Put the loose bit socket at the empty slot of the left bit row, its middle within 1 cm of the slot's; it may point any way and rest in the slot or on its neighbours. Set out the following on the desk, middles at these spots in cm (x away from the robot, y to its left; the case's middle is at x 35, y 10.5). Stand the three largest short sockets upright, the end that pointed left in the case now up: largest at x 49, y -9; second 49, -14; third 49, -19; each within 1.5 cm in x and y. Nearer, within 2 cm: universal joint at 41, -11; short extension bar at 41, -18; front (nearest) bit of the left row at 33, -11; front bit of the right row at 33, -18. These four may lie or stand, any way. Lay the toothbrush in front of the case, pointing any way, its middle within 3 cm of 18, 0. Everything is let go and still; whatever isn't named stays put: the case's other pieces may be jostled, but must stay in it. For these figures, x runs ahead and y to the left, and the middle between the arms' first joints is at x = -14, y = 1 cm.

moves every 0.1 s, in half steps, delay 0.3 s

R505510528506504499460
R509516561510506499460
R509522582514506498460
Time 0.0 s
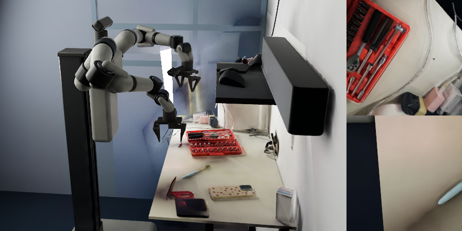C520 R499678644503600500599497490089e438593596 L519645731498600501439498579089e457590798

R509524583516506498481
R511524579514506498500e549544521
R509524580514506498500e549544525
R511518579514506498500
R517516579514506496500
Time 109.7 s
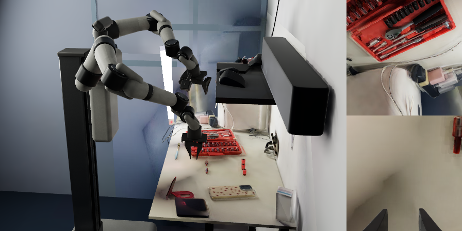C520 R523689628501600505600500490022e449595600 L530638693519594530411503546089e480566750

R456478481502504500500 L515532470491490495500
R444472488506500499500 L525538471485484492500
R427468480508502501500 L529550467483482492500
R455478475 L515536476490490497500
R456476483504504500500 L515532474489490495500
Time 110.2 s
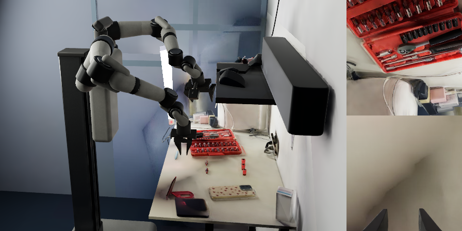C520 R511683625502599510600499490022e437587597 L536647685522594526406513532089e485572740

R445472490508500499500 L527536471485484492500
R429468480508502501500 L528548465481482492500
R455478477 L514538478488490497500
R481490494 L517538476487488495500
R495496507 L531544466483482490500
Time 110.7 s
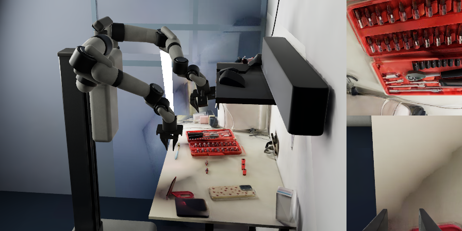C520 R497676621502599516599500490022e423579597 L543656678525595518404522517089e491584736

R495498509 L525550467483482492500
R495498509 L519558468483484494500
R495498509 L530554462479480492500
R495498509 L525550469481482494500
R495498507 L521556470483482494500
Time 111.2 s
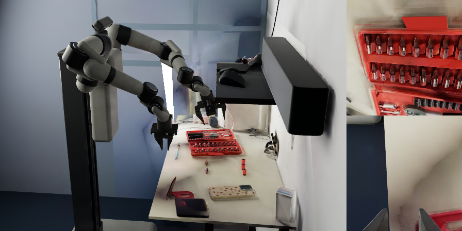C520 R494674618503599516599499488022e418576598 L549666671530595508405530501089e494600733

R495498507 L529556467479480490500e491568469
R496500504 L519548472483482494500e491552473
R496500504 L516550480481480496500
R496500504 L526548479477474490500
R494500503 L522554498477470492460
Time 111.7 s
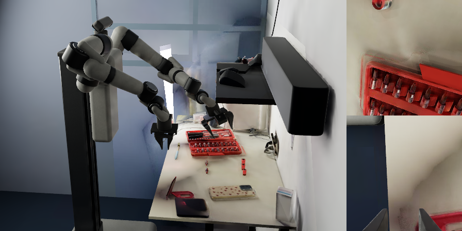C520 R494674618503599516599499488022e418576598 L558677664538592498410537478089e493618727

R494500503 L511556511479468496460
R496500502 L511538525481466494460
R496500504 L507528531481466494470
R494500505 L503522548482464498485
R494500503 L501522562484462500500
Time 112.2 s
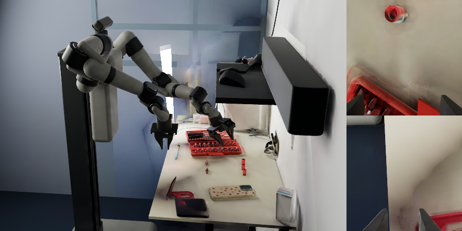C520 R494674618503599516599499488022e418576598 L564688664546588493422537450046e488635723

R496500502 L498516571486464500500
R496500502 L494516575486464500500
R496500504 L495512549492476501500
R496500502 L494516553494476503500
R494500503 L495508561490470499500
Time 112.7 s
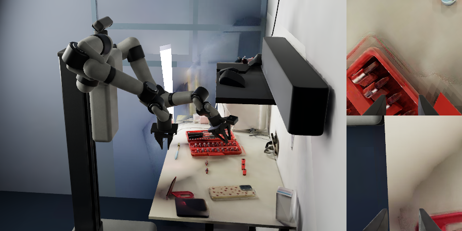C520 R494674618503599516599499488022e418576598 L566690676552585493443528423023e479650724

R494500503 L500504552492476499500
R496500502 L493512547492476501500
R496500502 L494508557488470499500
R496500502 L498506551492476501500
R496500502 L495510547492476501500
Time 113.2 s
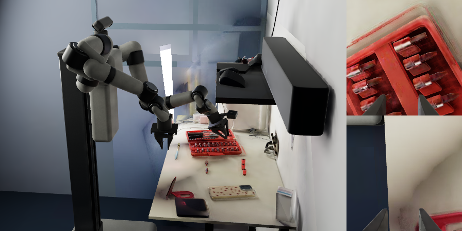C520 R494674618503599516599499488022e418576598 L566691690553585498462522410023e473658724

R496500502 L496504557488470499500
R496500502 L498504553492476501500
R496500502 L497508549492476501500e484504468
L498504555488470499500e483500456
L499506542488478499500
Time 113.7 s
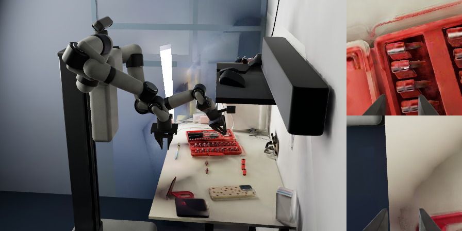C520 R494674619503599516599499488022e418576598 L566692704553585503484513402023e467661719

L497508530490482499500
L500504536490480499500
L499504546490476499500
L499502530496484498500
L502510516496490498500
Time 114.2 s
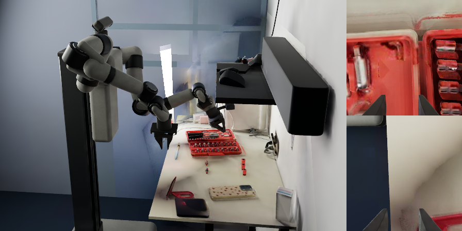C520 R493674619502599517599500489022e418576598 L566693715553585507504505400023e465661713

L504518514498494500500
L500522516498494502500
L501518510e498496486
L503512508500496498500e498494486
L502514500496496498500
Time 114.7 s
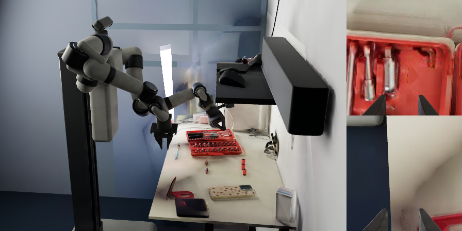C520 R493674619502599517599500489022e418576598 L567695721552585509515501401023e465660710

L498518504
L499516508
L501512506500498502500
L500508504
L500504502
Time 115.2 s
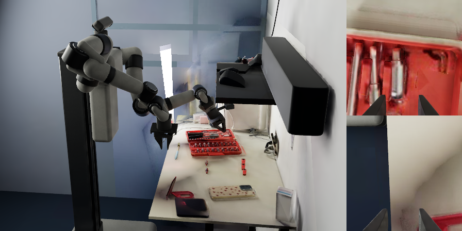C520 R493674619502599517599500489022e418576598 L567698723553585509518500402023e465659709

hold
hold
hold
L508508501
L516518502
L517522504
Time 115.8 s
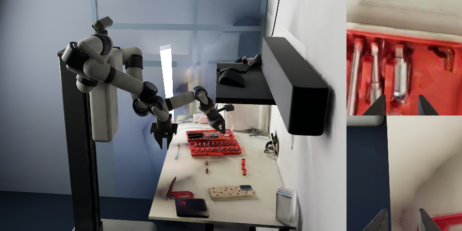C520 R493674619502599517599500489022e418576598 L567700724551585510519500402023e465659709

L516518502
L512510501
L508508501
L506508501
L506510501
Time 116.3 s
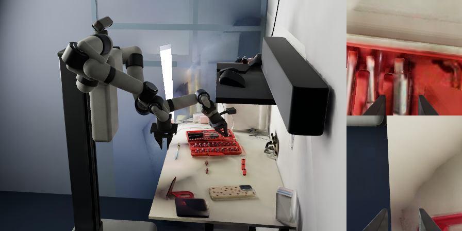C520 R493674619502599517599500489022e418576598 L570704724551585510519500402023e468658709

L502510502
L498508502
L496506502500500500477
L496508502500500500477
L496506500498500500491
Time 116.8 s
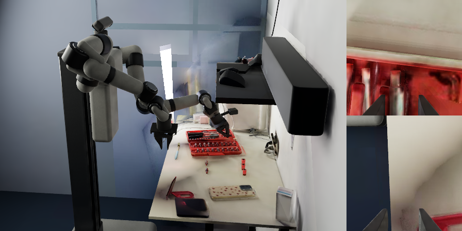C520 R493674619502599517599500489022e418576598 L572705724552585510519500402023e469657709

L496506500498500502492
L496506500500500502492
L496504502500500500492
L494490503
L492474501
L494446479500510500492
L491432459500518502492
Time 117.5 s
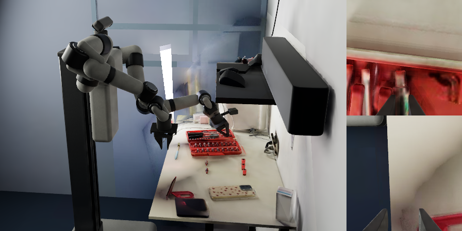C520 R493674619502599517599500489022e418576598 L572704725553584510519500402009e469657709

L490460443500524500492
L487492439500526500492
L485510441500526502492
L482518442500526504492
L481516436500528502492
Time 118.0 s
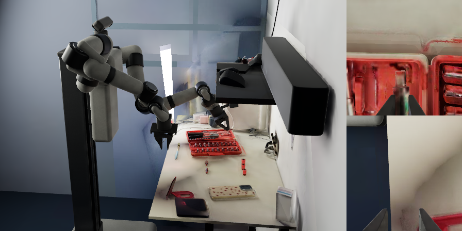C520 R493674619502599517599500489022e418576598 L571692715554584503506500400009e468658711

L483514435498526502492
L481516440500526504492
L481516436500528504492
L485510437500526502492
L489504439500526500492
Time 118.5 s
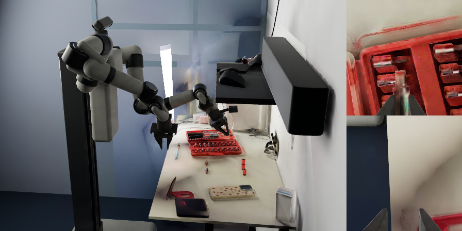C520 R493674619502599517599500489022e418576598 L568693699554584491483500401009e467660714

L489506433500528500492
L487506435500526500492
L489504437500526500492
L489506433500528500492
L489506437500526500492
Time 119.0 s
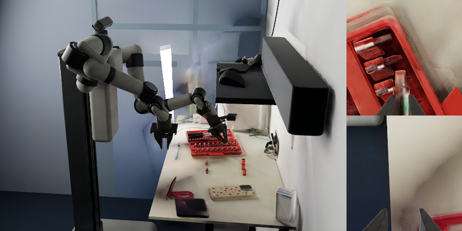C520 R493674619502599517599500489022e418576598 L564696682549585479461500408009e468660717

L489504437500526500492
L489504433500528500492
L487504435498528502492
L491516453498520502492
L496524466500514500492
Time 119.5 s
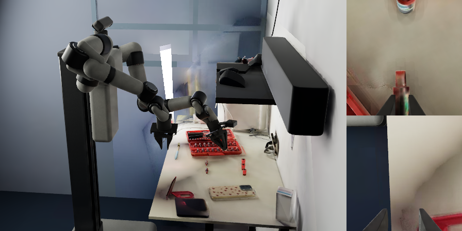C520 R493674619502599517599500489022e418576598 L562697665543585469441501419009e471657718

L491530473500512502492
L493522475500510500492
L498512478498508498492
L496510480498508500492
L497510488
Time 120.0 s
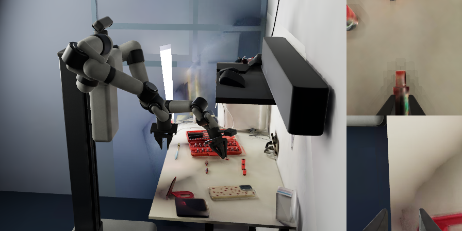C520 R493674619502599517599500489022e418576598 L560703656537585464430500428009e474654717

L497510494
L500510496
L498512498
L498514500
L500512502
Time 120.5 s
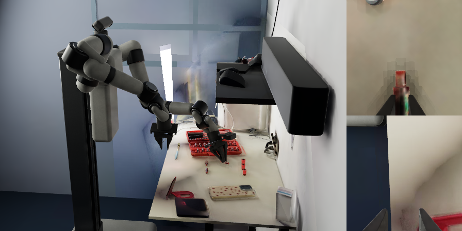C520 R493674619502599517599500489022e418576598 L559706653536585462427500431009e475653717

L498508502
L496506502
L496506502
L496506502
L496506502
